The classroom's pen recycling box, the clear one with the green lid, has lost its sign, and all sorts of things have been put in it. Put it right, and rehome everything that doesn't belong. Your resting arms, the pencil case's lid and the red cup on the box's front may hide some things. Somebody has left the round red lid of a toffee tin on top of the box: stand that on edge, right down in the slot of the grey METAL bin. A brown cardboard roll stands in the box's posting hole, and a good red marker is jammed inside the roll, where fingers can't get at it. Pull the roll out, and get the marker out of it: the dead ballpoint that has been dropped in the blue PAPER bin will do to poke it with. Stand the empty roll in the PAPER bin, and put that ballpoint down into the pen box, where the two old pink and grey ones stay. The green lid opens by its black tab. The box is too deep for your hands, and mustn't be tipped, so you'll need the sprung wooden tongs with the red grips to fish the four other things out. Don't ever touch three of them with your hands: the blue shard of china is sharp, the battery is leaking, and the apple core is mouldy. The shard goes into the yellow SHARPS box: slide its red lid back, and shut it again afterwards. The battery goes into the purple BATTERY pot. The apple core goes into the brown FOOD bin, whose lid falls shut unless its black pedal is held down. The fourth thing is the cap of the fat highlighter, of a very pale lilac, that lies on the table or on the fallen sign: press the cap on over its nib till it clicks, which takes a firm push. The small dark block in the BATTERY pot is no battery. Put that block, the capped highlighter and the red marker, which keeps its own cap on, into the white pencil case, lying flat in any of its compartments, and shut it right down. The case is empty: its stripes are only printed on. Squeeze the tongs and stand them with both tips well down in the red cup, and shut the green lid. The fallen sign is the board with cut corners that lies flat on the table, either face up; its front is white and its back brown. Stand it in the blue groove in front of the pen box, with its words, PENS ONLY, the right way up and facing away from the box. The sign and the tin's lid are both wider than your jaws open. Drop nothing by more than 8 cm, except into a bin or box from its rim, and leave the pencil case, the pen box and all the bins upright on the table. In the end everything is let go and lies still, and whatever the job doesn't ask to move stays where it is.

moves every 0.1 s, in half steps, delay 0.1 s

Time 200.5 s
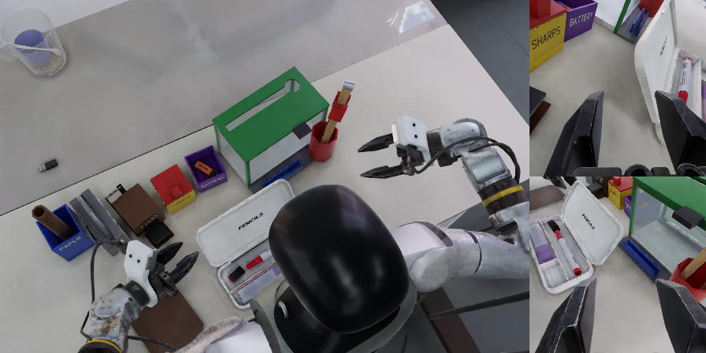C567 R539700345413550495495501600041e594678302 L465720314562533571578463450036e443672250

L498502496
L498502496
L499502497
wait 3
L521500512500500500511
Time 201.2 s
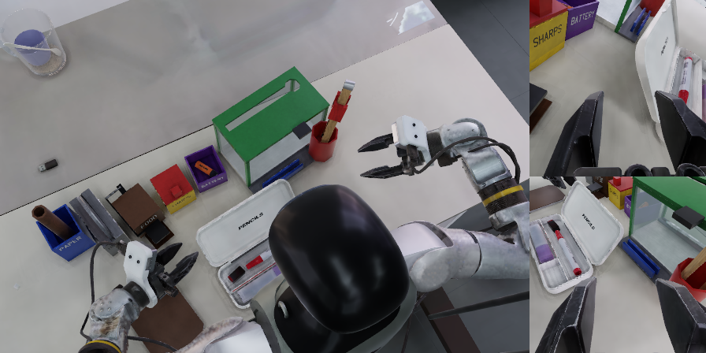C567 R539700345413550495495501600041e594678302 L464720313561534571578462450036e443672250

L541500526500500500511
L552502530500502500505
L550500529
L533496515
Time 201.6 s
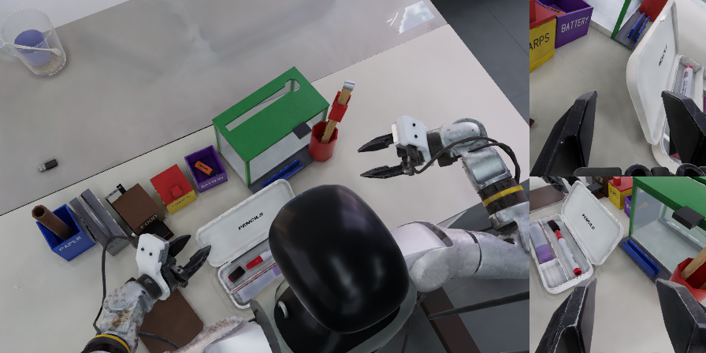C567 R539700345413550495495501600041e594678302 L470720317560533572579462452046e443673251

L524492502
L518486489506506506500
L520484482511510513500
L523480476518516520500
